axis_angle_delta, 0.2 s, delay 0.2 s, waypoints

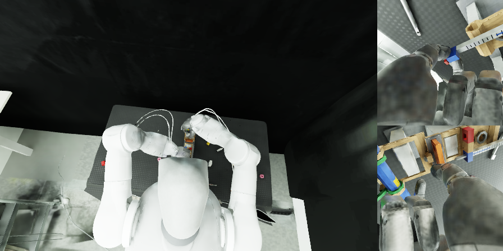R 504 10 143, -22 -8 -97, -82 -52 23, 19, tips -41 -83 194, -37 -107 193, -21 -77 97, -3 -80 91, 17 -87 79. L 319 23 115, -2 0 -100, 11 -99 -1, 7, tips -39 93 188, -39 106 190, -20 80 100, 0 82 92, 19 85 84. Camera 52 -12 1242, 43 2 -90, 10 -99 2

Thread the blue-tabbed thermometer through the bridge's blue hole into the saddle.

right position: 0.0 0.0 0.0; rotation: 0.24 0.22 -0.95 0.5; gripper: 2.0; thumb: 0.0 0.0 0.0; middle: 0.0 0.0 0.0
left position: 0.9 0.0 0.0; rotation: 0.26 0.96 0.07 0.7; gripper: 0.0; thumb: 0.0 0.0 0.0; index: 0.0 0.0 0.0; little: 0.0 0.0 0.0
